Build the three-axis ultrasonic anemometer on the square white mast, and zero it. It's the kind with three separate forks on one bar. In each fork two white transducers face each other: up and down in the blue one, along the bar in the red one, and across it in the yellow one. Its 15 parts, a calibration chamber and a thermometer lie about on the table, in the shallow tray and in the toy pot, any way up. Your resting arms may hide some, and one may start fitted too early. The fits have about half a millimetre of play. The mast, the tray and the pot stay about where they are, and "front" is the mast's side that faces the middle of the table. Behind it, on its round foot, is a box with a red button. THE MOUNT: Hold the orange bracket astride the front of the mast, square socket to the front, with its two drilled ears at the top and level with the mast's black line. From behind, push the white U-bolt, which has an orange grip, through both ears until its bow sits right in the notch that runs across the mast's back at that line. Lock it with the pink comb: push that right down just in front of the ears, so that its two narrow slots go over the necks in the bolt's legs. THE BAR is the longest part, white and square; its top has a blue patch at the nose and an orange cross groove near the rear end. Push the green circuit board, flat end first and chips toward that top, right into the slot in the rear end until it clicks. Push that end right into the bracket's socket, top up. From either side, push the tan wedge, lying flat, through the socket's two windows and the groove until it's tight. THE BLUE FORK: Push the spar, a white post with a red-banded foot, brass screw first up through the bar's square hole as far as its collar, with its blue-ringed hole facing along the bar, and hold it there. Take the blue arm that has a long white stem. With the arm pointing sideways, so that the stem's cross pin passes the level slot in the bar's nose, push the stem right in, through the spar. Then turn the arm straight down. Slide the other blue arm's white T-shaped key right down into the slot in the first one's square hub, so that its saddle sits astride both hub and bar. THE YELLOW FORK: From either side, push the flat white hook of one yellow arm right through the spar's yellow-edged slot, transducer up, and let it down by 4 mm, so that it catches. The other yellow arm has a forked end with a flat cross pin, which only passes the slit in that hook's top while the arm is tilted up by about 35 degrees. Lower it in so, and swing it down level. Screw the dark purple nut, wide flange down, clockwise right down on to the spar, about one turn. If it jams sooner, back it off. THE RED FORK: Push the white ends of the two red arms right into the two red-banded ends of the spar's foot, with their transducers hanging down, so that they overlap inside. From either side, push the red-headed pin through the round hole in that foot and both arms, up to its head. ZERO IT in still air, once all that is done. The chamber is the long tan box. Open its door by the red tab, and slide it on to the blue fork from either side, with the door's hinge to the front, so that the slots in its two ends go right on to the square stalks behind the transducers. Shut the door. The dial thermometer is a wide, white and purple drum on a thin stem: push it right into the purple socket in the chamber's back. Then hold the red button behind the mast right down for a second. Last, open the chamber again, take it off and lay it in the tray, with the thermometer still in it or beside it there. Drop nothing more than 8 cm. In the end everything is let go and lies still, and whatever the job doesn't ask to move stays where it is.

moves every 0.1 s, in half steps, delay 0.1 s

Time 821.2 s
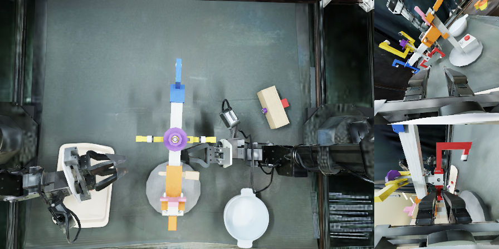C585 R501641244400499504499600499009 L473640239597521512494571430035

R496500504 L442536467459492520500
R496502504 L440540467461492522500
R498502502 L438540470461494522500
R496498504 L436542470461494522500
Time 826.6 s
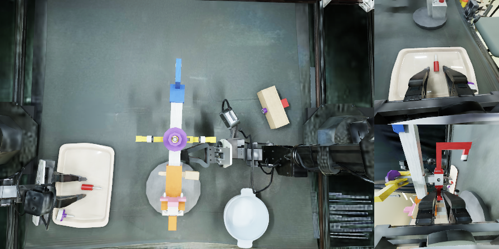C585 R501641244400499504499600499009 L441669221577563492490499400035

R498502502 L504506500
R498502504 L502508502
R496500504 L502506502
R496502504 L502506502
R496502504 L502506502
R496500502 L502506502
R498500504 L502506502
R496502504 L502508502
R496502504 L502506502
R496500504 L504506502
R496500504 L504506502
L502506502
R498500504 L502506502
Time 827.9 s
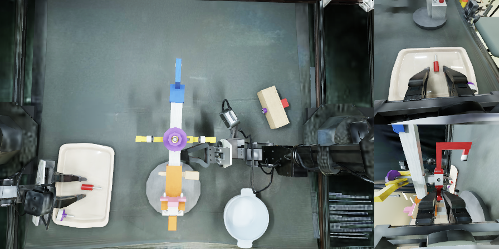C585 R501641244400499504499600499009 L441669221577563492490499400035

R496500504 L502506502
R496500504 L502506504
R496498504 L502506502
R498500504 L502506502
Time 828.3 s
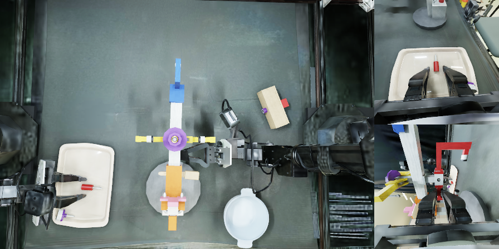C585 R501641244400499504499600499009 L441669221577563492490499400035

L504506502
R498502504 L504506502
L502506502
R498498502 L502506502
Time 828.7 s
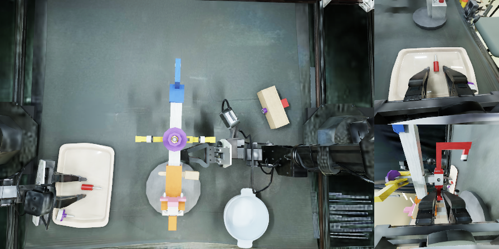C585 R501641244400499504499600499009 L441669221577563492490499400035

R498500504 L502506502
R498500504 L502506502
R498500504 L502508504
L502506502
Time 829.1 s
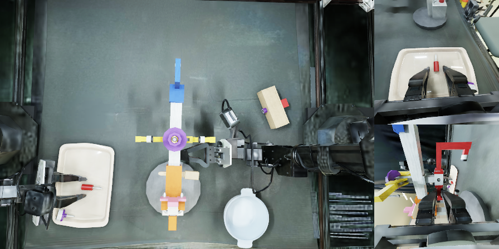C585 R501641244400499504499600499009 L441669221577563492490499400035

L502506502
L504506504
L504508502
R498502504 L504508502
L504508504
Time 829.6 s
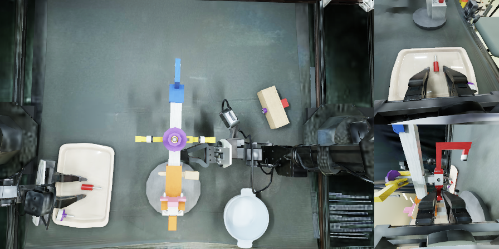C585 R501641244400499504499600499009 L441669221577563492490499401035

L502508504
L502508504
L502508504
L502508504
L502508504
L504506502
L502508504
L502508504
L502508504
L502506504
L502506504
L502508504
L502506502
L502508504
L502508504
L502508504
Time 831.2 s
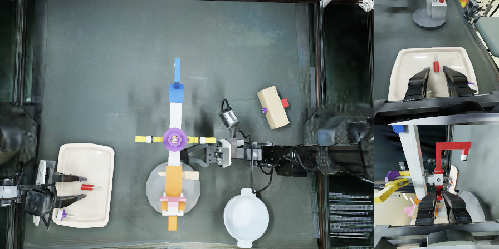C585 R501641244400499504499600499009 L441669221577563492490499401035

L502506504
L502506504
L502506502
L502506502
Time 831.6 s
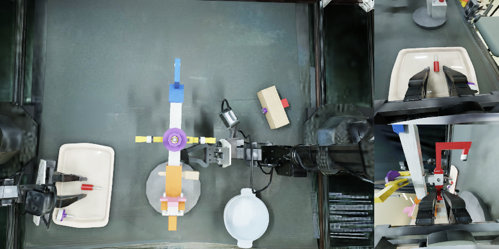C585 R501641244400499504499600499009 L441670221577563492490500401035

L502504502
L504504500
L504504500
L504504500
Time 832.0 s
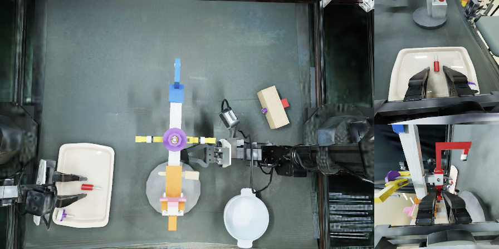C585 R501641244400499504499600499009 L441670222577563492490500401035

L502504500
L502504500
L502504502
L502504502
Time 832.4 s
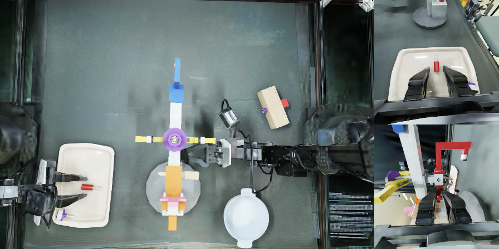C585 R501641244400499504499600499009 L441670222577563492490500400035

L502504502
L502504502
L502504500
L500504500500502504500
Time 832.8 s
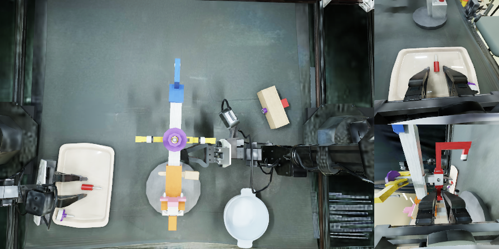C585 R501641244400499504499600499009 L441670222577563492490500400035

hold
hold
hold
hold
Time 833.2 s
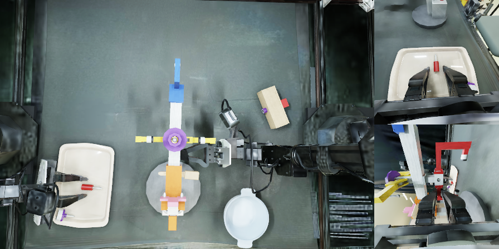C585 R501641244400499504499600499009 L441670221576564492490499401035

hold
hold
hold
hold
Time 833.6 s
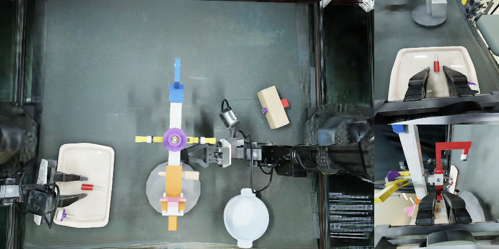C585 R501641244400499504499600499009 L441670222576564492489500401035

L500500500500502502465
L500502502500502502465
L502500500500500500479
L500500500500500500487
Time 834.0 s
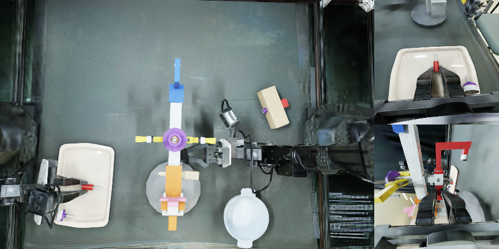C585 R501641244400499504499600499009 L441670222576565491488500401014

L500500500498500500487
L500498500500500500487
hold
hold
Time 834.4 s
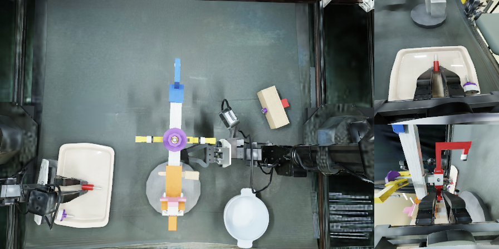C585 R501641244400499504499600499009 L441670222575565491488500401014

hold
hold
hold
hold
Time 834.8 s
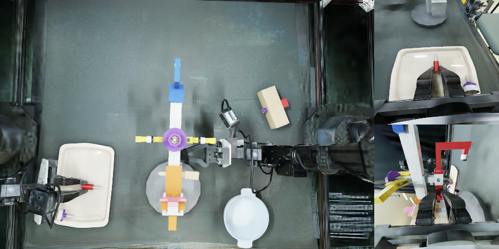C585 R501641244400499504499600499009 L441670222575565491489500401014

L500482498
L500466500
L512456503506498496490
L524454507514498491490
L539462514523498487490
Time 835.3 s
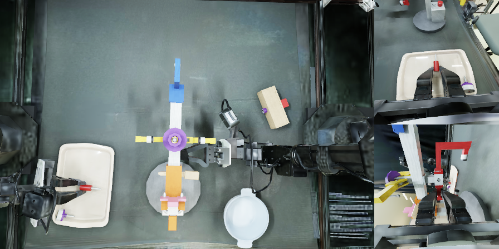C585 R501641244400499504499600499009 L442665222576564493487504401014

L549468521531498482490
L554476527535498482490
L554478527539500484490
L554478527539498486490
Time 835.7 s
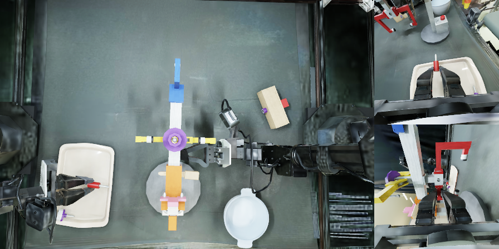C585 R501641244400499504499600499009 L450659226582557503488524404014

L552480527539498486490
L550480529541498488490
L548480529541496488490
L548478529541496490490
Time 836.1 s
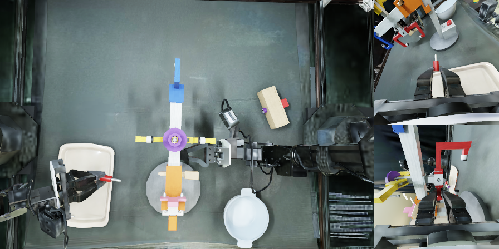C585 R501641244400499504499600499009 L459656231587547517490548413014

L544480529542496492490
L544478531542494492490
L542480532540494494490
L540480532540494494490
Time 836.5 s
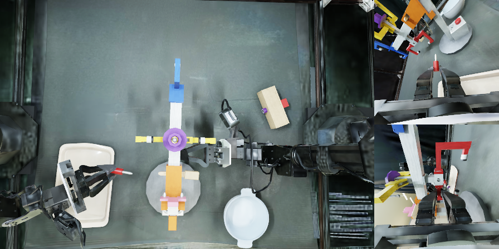C585 R501641244400499504499600499009 L466652236588537529494570429014

L538480532540494496490
L536480532540492496490
L536480532540492496490
L532482532540490498490
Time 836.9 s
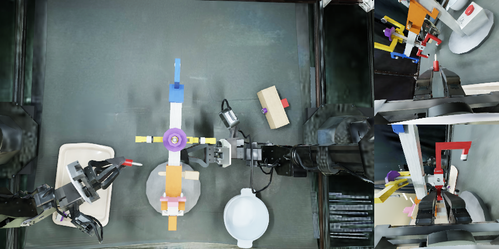C585 R501641244400499504499600499009 L472649242588527540497586449014

L532482534540490500490
L530482532540490500490
L528482532540488500490
L526482535540488500490
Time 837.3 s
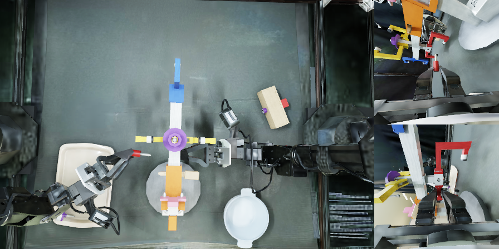C585 R501641244400499504499600499009 L477646247585515550498596473014

L526482533536488500490
L517488523524490501490
L517490517518492499490
L519492513514494499490
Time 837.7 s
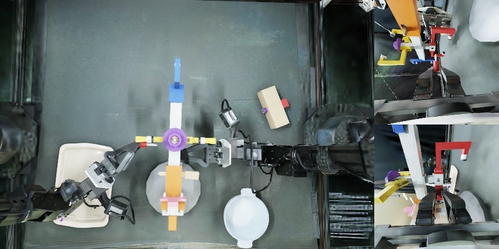C585 R501641244400499504499600499009 L481643252581506558498600493014

L517492513514496499490
L517492511506496498490
L518494505
L520496503
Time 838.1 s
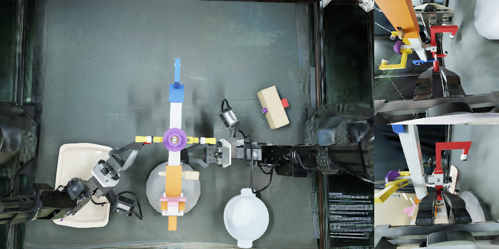C585 R501641244400499504499600499009 L484642254580502560497600500014

L518498503
L516496503
L510498501
L506500500
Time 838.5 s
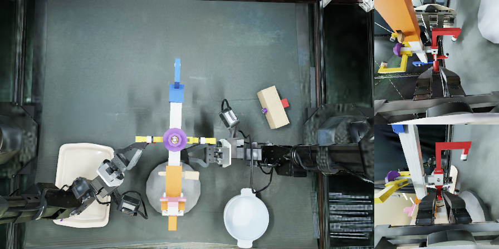C585 R501641244400499504499600499009 L486642255580502560497600501014

hold
hold
hold
hold
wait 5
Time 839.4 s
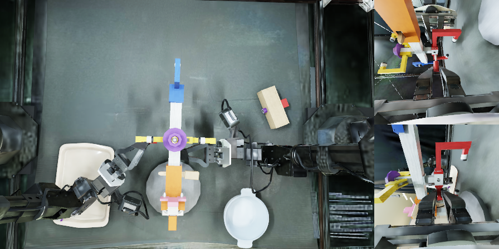C585 R501641244400499504499600499009 L487642255580502560498600500014

L502498504500498498490
L506494506
L508494506
L508496504
L506498502
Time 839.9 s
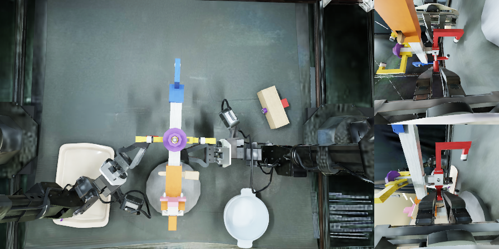C585 R501641244400499504499600499009 L488641255579501561499600499014

hold
hold
hold
hold
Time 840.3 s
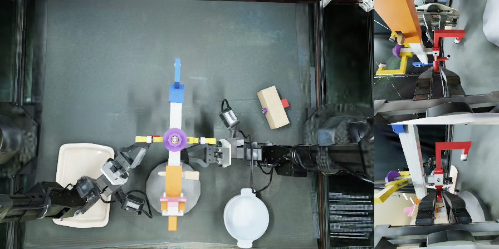C585 R501641244400499504499600499009 L488641255579501561499600499014

L500500498
L500502500498500500490
hold
hold
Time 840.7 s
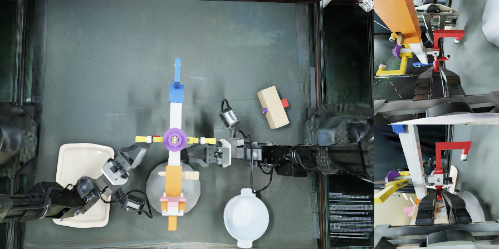C585 R501641244400499504499600499009 L489641255579501561499600499014

L502502502
L504500502
L506500502
L508502500
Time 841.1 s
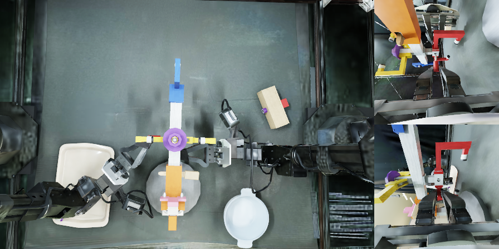C585 R501641244400499504499600499009 L489641255579501561499600499014

L506502500
L506500500
L508500500
L506500502
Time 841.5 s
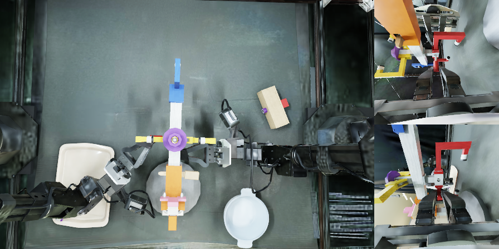C585 R501641244400499504499600499009 L490641255579501561499600498014

L508500502
L506502502
L506500500
hold
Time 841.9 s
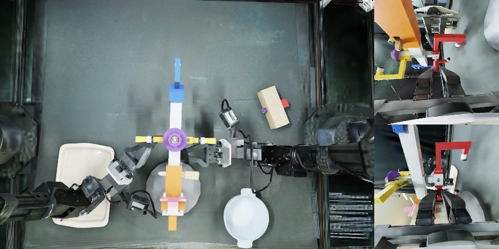C585 R501641244400499504499600499009 L491641255579501561500600498014

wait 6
L504500500
L508500500
L512500499
L512500499
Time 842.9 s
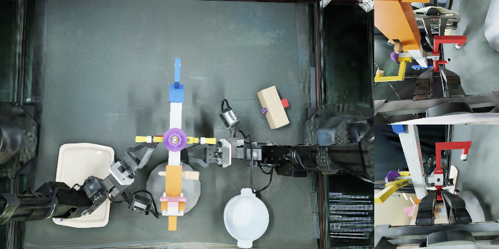C585 R501641244400499504499600499009 L493641255579501561499600499014

L512500499
L512500499
L512500499
L510500499
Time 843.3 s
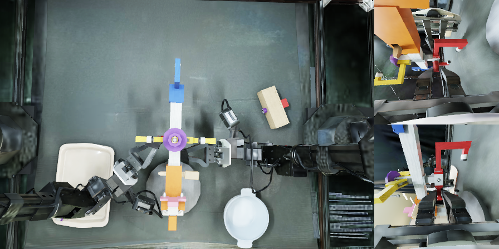C585 R501641244400499504499600499009 L495641255579501561499600499014

L510500499
L506502500
L506500500
L506500500
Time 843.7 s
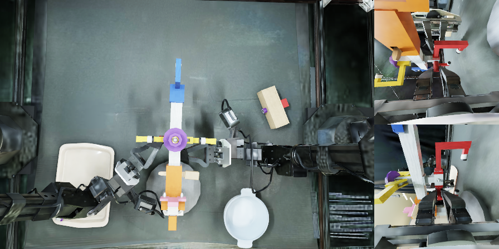C585 R501641244400499504499600499009 L495641255579501561499600499014

L506500500
L506500500
L506500500
L506500500
L506498500
L506500500
L506500500
L506500500
L506498500
L506498500
L506500500
L504500500
R500500500500500498520 L504500500500502500520
R500500500500500498520 L504500500500502500520
R500498500500500500515 L504500498502502500516
R501496482500494500500
R500492474500492502500
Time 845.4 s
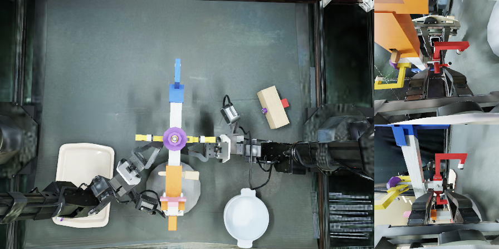C585 R501642248400501508501600498027 L496641255580501561499600499032

R500492474500492502500
R500494474502492502500
R500492474500492502500
R500492474500492502500
R500492474500492502500
R500494474500492502500
R500494472500492502500
R500494474500492502500
R500492474500492502500
R500492474500492502500
R500492474500492502500
R500494474500492502500
R500492474500492502500
R500492474500492502500
R500492474500492502500
R500494474500492502500
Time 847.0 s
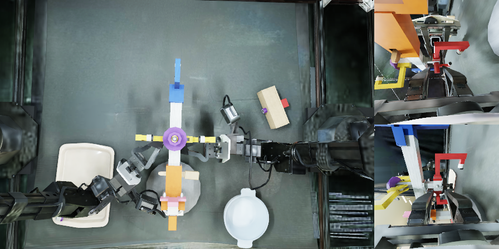C585 R501642248400501508501600498027 L496641255579501561499600500033

R500492474500492502500
R500492474500492502500
R500492474500492502500
R500494472500492502500
